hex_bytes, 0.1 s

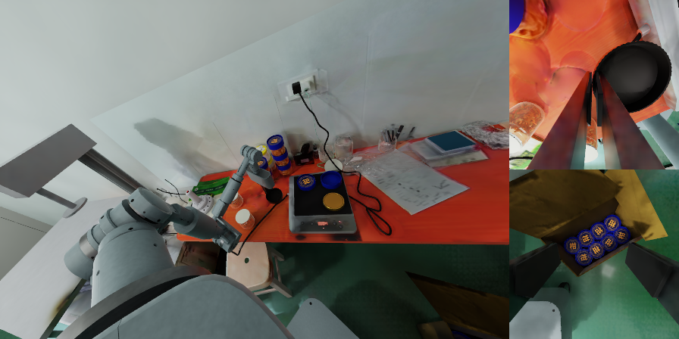R 482 943 -161, 30 91 29, 67 2 -74, 88. L -195 702 559, 0 100 1, 72 1 -69, 4. Base. Head 50 54. Camera 798, -26 66 71, 93 36 0

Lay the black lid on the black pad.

8008008008008008000348B99BC8347F27F87EFFFF800800800800800
